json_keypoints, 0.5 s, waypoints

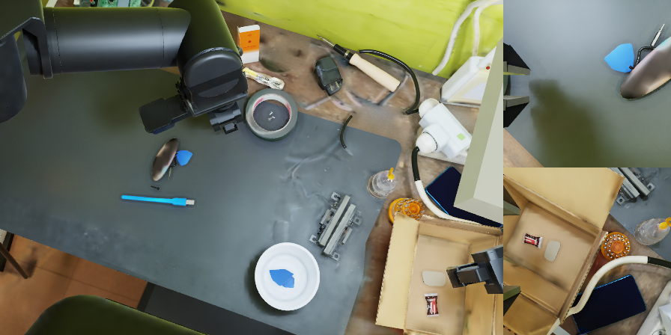R 312 -323 179, 0 1 -100, 61 -79 0, 69. L 446 139 49, 12 -2 -99, 74 66 7, 22. Camera 157 -23 873, 25 10 -96, 36 -93 0
{"right": {"points": [311.9, -324.1, 299.3, 285.0, -287.8, 179.5, 339.3, -358.6, 179.1]}, "left": {"points": [431.8, 141.4, 168.1, 461.6, 152.8, 50.5, 430.4, 124.9, 47.4]}}

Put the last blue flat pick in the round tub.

{"right": {"points": [312.1, -323.9, 299.4, 284.9, -287.2, 179.6, 339.8, -358.8, 179.2]}, "left": {"points": [358.0, 192.3, 160.8, 377.8, 201.9, 40.8, 338.1, 183.4, 40.8]}}
